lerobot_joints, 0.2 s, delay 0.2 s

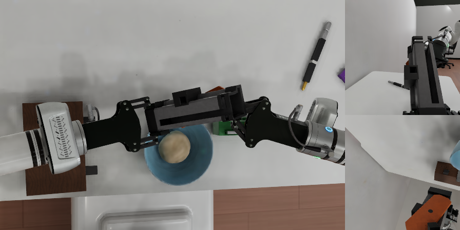R joints 9 95 56 69 -39 54 40, 304 -34 225, 27 94 -21, -91 18 -37, 0. L joints -17 -102 116 33 -139 -80 134, 292 82 181, 22 -95 -21, -97 -23 1, 44. Camera 303 205 854, 0 -22 -98, 1 -98 22
{"right_j1.pos": 9.4, "right_j2.pos": 94.8, "right_j3.pos": 56.1, "right_j4.pos": 68.5, "right_j5.pos": -39.5, "right_j6.pos": 54.5, "right_j7.pos": 40.1, "right_grip.pos": 0, "left_j1.pos": -17.2, "left_j2.pos": -102.0, "left_j3.pos": 115.7, "left_j4.pos": 33.4, "left_j5.pos": -139.3, "left_j6.pos": -80.2, "left_j7.pos": 133.8, "left_grip.pos": 75}

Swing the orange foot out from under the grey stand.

{"right_j1.pos": 16.3, "right_j2.pos": 97.6, "right_j3.pos": 57.4, "right_j4.pos": 61.2, "right_j5.pos": -38.8, "right_j6.pos": 55.2, "right_j7.pos": 40.9, "right_grip.pos": 0, "left_j1.pos": -17.2, "left_j2.pos": -102.0, "left_j3.pos": 115.7, "left_j4.pos": 33.4, "left_j5.pos": -139.3, "left_j6.pos": -80.2, "left_j7.pos": 133.8, "left_grip.pos": 0}
